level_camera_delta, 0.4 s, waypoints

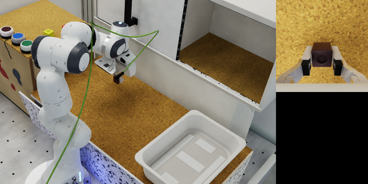R -28 1216 1516, 0 100 1, 72 1 -70, 33. Camera 1277, 4 65 76, 100 -6 0

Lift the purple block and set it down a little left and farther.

R495499511499500500467
